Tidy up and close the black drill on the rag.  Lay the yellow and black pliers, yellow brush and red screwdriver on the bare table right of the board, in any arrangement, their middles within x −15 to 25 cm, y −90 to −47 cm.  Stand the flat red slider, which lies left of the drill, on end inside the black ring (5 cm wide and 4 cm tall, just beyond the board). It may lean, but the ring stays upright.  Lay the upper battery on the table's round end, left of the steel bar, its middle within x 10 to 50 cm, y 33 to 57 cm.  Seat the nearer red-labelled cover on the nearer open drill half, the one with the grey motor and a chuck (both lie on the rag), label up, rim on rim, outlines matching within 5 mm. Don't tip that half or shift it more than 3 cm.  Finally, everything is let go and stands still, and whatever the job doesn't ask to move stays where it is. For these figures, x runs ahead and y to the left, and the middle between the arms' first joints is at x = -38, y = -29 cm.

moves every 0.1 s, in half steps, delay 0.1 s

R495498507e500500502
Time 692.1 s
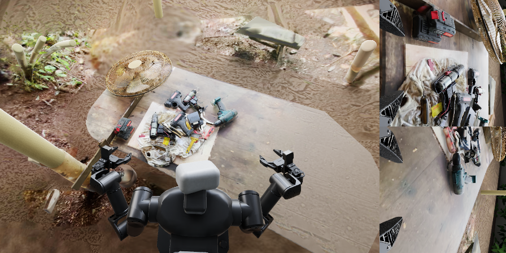C562 R615805368470556577593499537093e579802268 L396808375532558575592502460093e420799264

R480494526504496504500e499500512
R459488556511492507500e498502524
R438480582515490511500e497500536
R413472601515486515500e499500548
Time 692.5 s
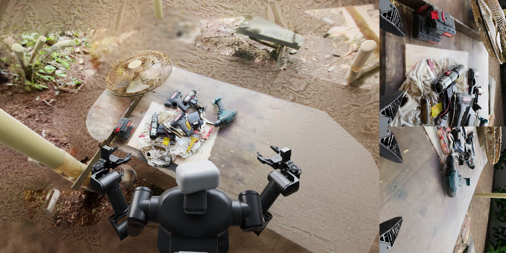C562 R609804376465551579592500540093e578802271 L396808375532558575592502460093e420799264

R391462615516482519500e498498558
R367452623518480520500e496494567
R343446624516478521500e493490571
R322444618512476521500e491486577
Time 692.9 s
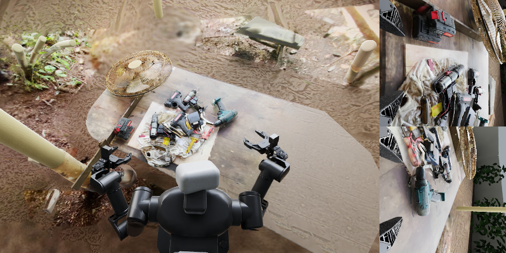C562 R586796400450536579586507551093e577801283 L396808375532558575592502460093e420799264

R305440605510474519500e492480581
R292442588506474516500e492476581
R282450569499472512500e492470583
R277462546495472507500e490464583
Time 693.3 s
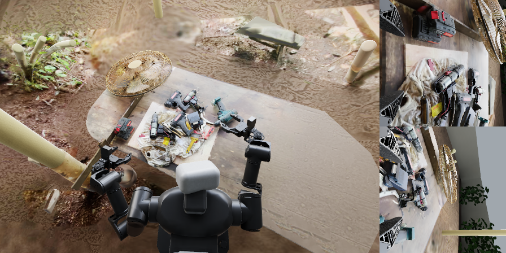C562 R545784420433523571574515565093e576797299 L396808375532558575592502460093e420799264

R283480523492474499500e490460579
R293500502489474491500e489456575
R314522484486476483500e489452571
R338540469486480477500e490450567
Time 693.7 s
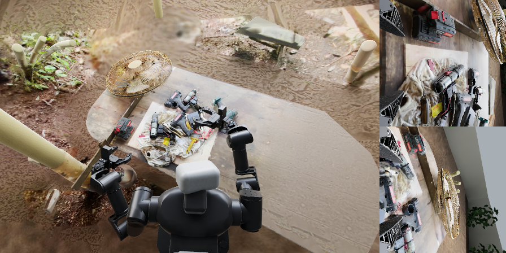C562 R502782424422529556562520576093e573789315 L396808375532558575592502460093e420799264

R366560461485484471500e492450559
R398574460487488467500e491450553
R430580461489490465500e492452547
R460584464490492463500e496454541
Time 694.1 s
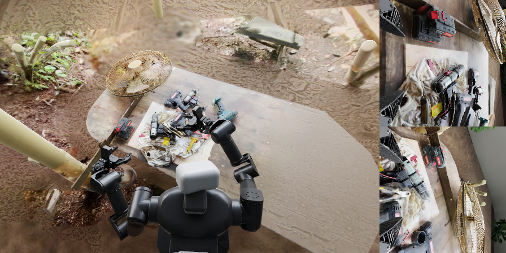C562 R477792418424547545558518580093e571780326 L396808375532558575592502460093e420799264

R485582469494496462500e497456534
R502574478497498466500e499462528
R514566483497500470500e498466524
R521552490498500474500e498472518
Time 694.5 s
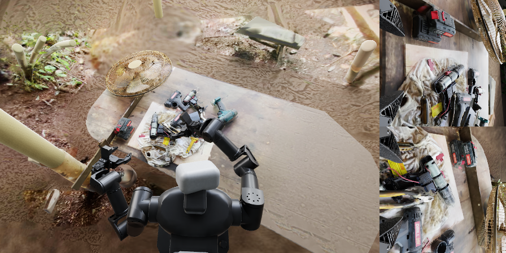C562 R472810410439568539559506581093e570771333 L396808375532558575592502460093e420799264

R520536494498500480500e497478514
R512520499499502488500e497486508
R506508499e498494504
hold
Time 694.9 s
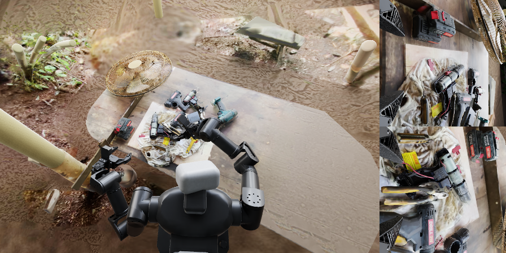C562 R476817409447576539560500580093e570767336 L396808375532558575592502460093e420799264

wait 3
L503500506e498500504
L508502525502504496500e490500519
L519504552501510492500e480498540
L525506574501512490500e470494559
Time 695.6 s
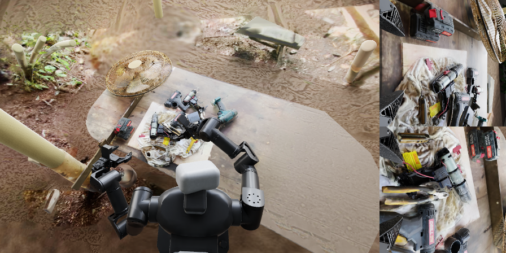C562 R476817409448576539560500580093e570767336 L396808377533557575591500459093e419799265

L533502591501516490500e465488572
L534502599499516490500e458480582
L528498606497516490500e454470591
L518498603495514490500e453460593
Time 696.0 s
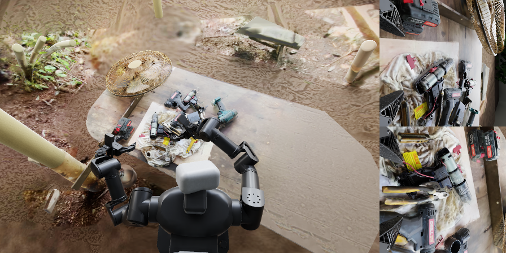C562 R476817409448576539560500580093e570767336 L403809397547554570586492449093e411795281

L503494598493510495500e452450589
L487494590492504497500e452440583
L465490580492500499500e453434577
L444490566490496501500e456430567
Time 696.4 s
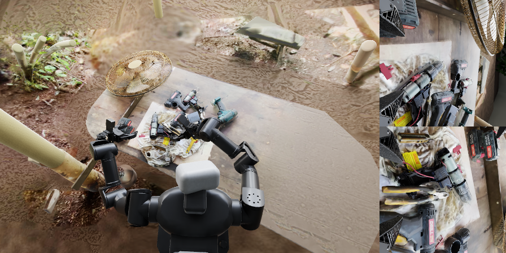C562 R476817409448576539560500580093e570767336 L404809414553554565582486445093e402787297

L431486553490490501500e459428556
L421482540490486501500e464432544
L416482526492486503500e469438533
L423482517494486503500e476448522
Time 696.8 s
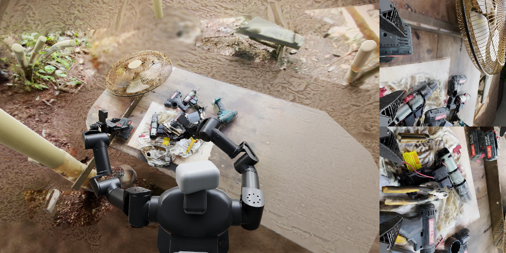C562 R476817409448576539560500580093e570767336 L391806425549558565585482451093e394773308

L438488508496488500500e481460514
L462492504498494500500e489476509
L484498502e496490504
hold
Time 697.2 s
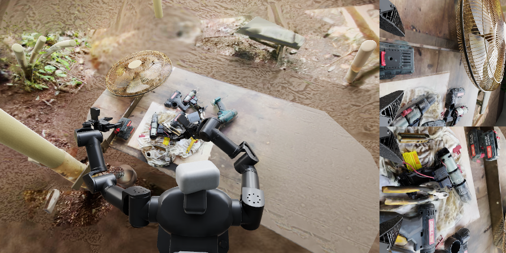C562 R476817409448576539560500580093e570767336 L378804427544560567589481458093e390765311

hold
hold
hold
R500512498500500500460 L498510498498498500465
R500524498500500500460 L498522496498498500465
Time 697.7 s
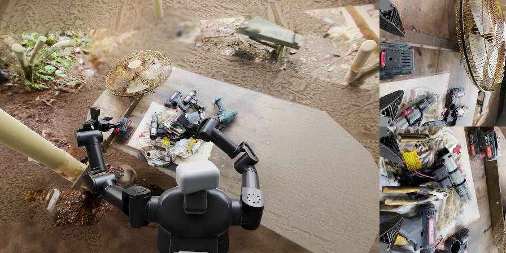C562 R476817409448576539560500580090e570767336 L378804428544561567589481459090e390765312

R502532496500500500460 L500532496496498500471
R503536494500500500463 L502536496496498500486
R506534495500500500477 L502532498
R504534496498500500487e512500499 L502534496
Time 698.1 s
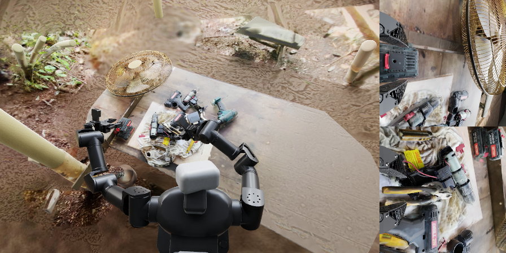C562 R475822409448575540560499580040e571769335 L378809427542562566590481460058e391766312

R504534498e510498499 L502534496
R508530501 L502530498
R504522502 L500524498
R502520500 L500520498
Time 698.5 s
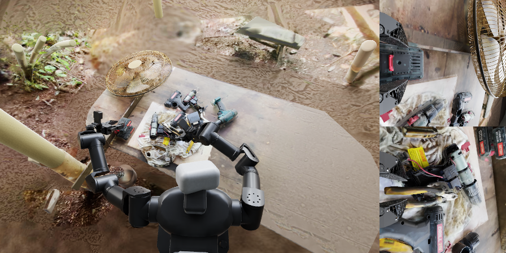C562 R475828409448576539560500580032e572770334 L378814427542562566590481460058e392767311

R502514498500500500473 L502514498498498500469
R502506498500500500473 L502508498498498500469
R502504498500500500482 L502504498500500500477
R502504500500500500491 L498504498500500500485
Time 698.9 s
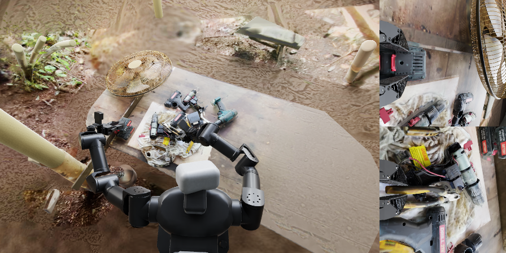C562 R476830408448576539560500580015e572770334 L378816427542562566590481460042e392768311

R502502500500500500491 L498504498500500500485
R502502500500500500491 L498504498500500500485
R502486500 L498488498
R502470500 L498472498
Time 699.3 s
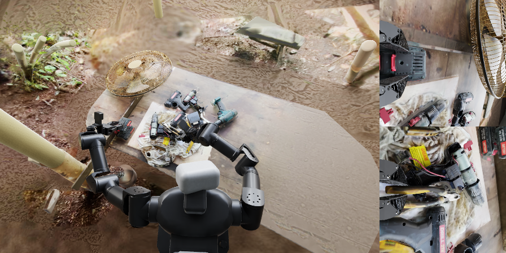C562 R476830408448576539560500580015e572770334 L378816427542562566590481460042e392768311

R500444504511500493490 L496452500500498500490
R499422510527500485490e502474516 L496436504
R495410511533500483490e498468518 L493428509504498502490
R496416504530498481490 L491430509
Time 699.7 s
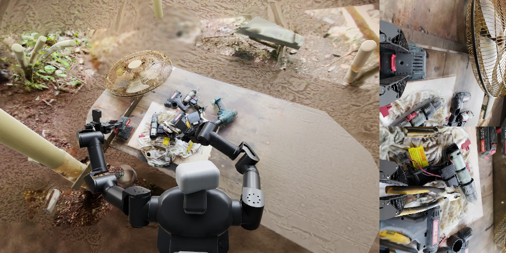C562 R477820408455576547560486579016e571767336 L377808426541563565590480462042e391766311

R494420505528498481490 L491432507504498502490
R488416503529498483490 L489432507
R490442505517498492490e491474515 L495456507
R492474503e505480510 L496480504
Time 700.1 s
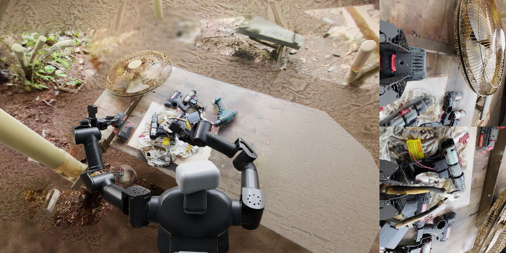C562 R477806408465572560555464575016e568763339 L375797427540563567591482463042e389762312

R503494508
R503496508 L500496500
R501492506 L500496502
R501492506 L500496502
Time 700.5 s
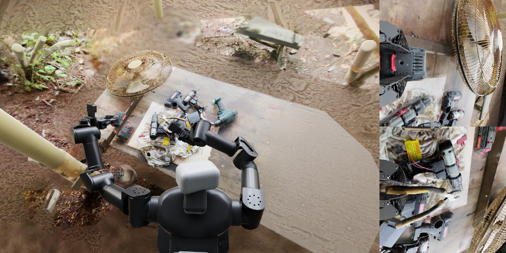C562 R476805408465571561555463575016e568761340 L375796427540563567591482463042e389761312

R501492506 L500494502
R499492506 L502492502
R498492504 L502492502
R500494504 L500494502
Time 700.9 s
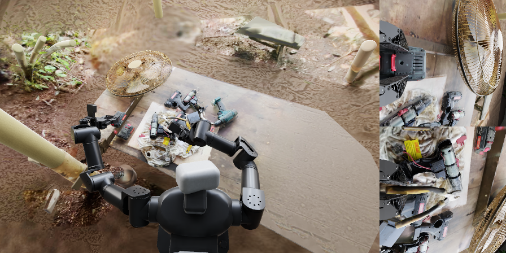C562 R476805408465571561555463575016e568761340 L375796427540563567591482463042e389761312

R500494504 L500496500
R500494504 L500496500
R498494504 L500496500
R498494504
R500496502
R500496502
R500496502
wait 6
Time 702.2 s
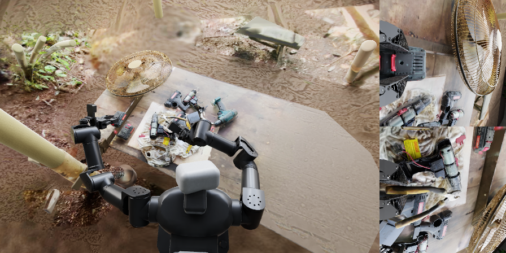C562 R476804409465571561555463575016e569760340 L375795427540562567591482463042e389761312

hold
R502500504502502500490e504500500
R511498507506502499490e516494500
R525500510512500497490e534484503
R542498514516502496490e553474503
R559504512518506496490e564466500
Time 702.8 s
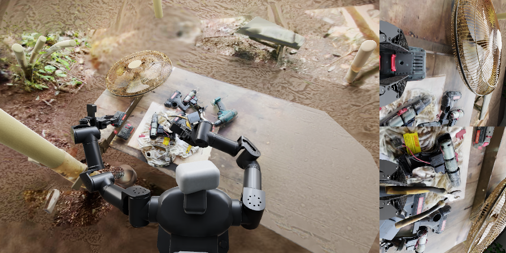C562 R480803410465567566556458571016e574758340 L375795427540562567591482463042e389761312

R581512508518510494490e576458495
R604524500514514495490e585452488
R628530494510520495490e592448479
R653536487504528496490e595446469
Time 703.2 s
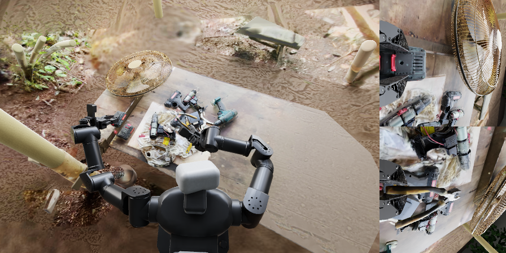C562 R497806412473559576562451560016e590750337 L375795427540562567591482463042e389761312

R675538477500536500490e596446457
R691538463496544502490e595448445
R700540449492550503490e588452437
R697536435490554503490e580460432
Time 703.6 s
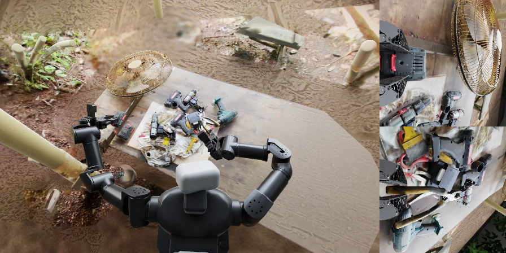C562 R533813406495559580579453540016e609740328 L375795427540562567591482463042e389761312

R687534422490556505490e569466427
R668530413489556507490e559474428
R644528412488550505490e548480435
R613520421490542503490e535488446
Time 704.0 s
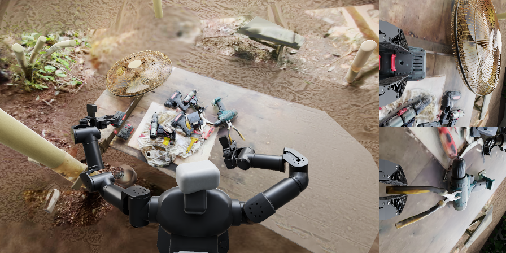C562 R570820389524565572591459507016e623734314 L375795427540562567591482463042e389761312

R580516436492532503490e524492459
R545510462496520502490e514496477
R517504484498508500490e505498491
R504500498
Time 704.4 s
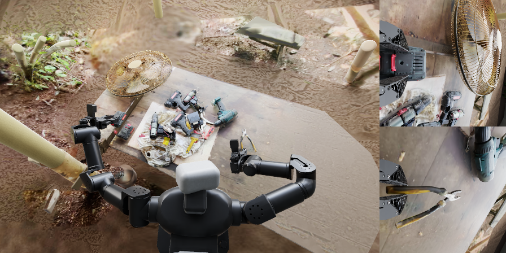C562 R584822378536569563592461490016e628732306 L375795427540562567591482463042e389761312

hold
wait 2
L478508506500494504490e502502502
L425532517503478510490e504504504
L370558525508462515490e507506505
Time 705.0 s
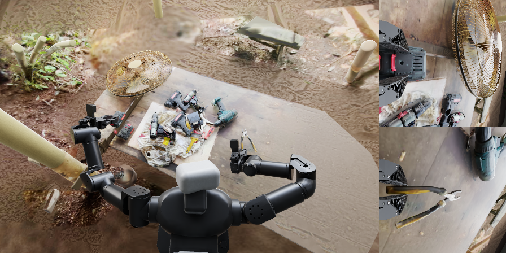C562 R584822378536569563592461490016e628732306 L371797428535563569593485466042e389761313

L347576515508458517490e509506507
L361576499504462516490e509506509
L411554493501472510490e507504505
L470518499502490504490e502504502
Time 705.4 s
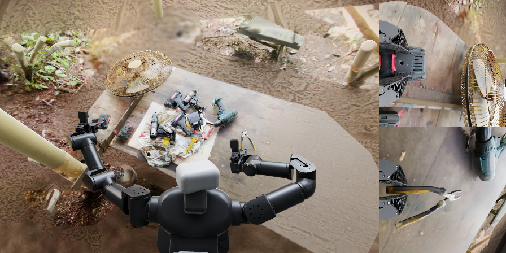C562 R585822378536569563591461490016e628732306 L342811430507563577600498493042e390762314

hold
hold
hold
hold
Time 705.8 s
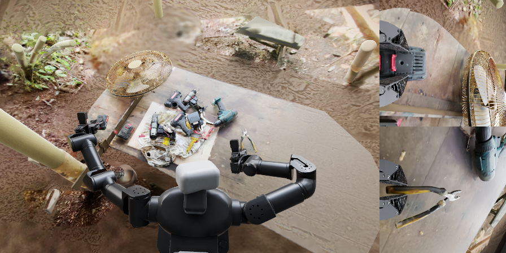C562 R585822378536569562591461490016e628732306 L340812430504562578600499495042e390762314

hold
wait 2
R500510500 L498512500
R500520500 L498524500
R500526496 L502532500
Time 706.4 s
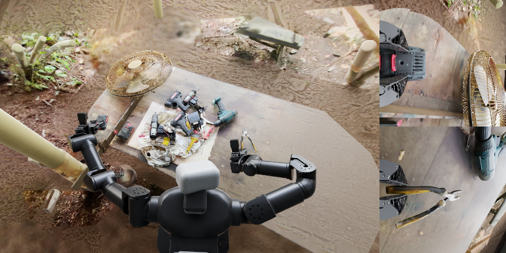C562 R585822379537569563591461490016e628732306 L340813430504562579600499495042e391763314

R497528494 L502528502
R498522496 L500520500
R498522496 L500520500500498502490
R498524498 L500524502
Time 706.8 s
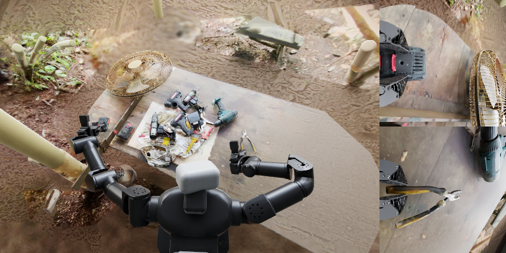C562 R585827379537569563591461490016e627734308 L340819430504562578600499496042e392763315

R498526496 L504530502
R500526496500498502490 L502530500
R498518496 L500516502
R499516494 L500512502
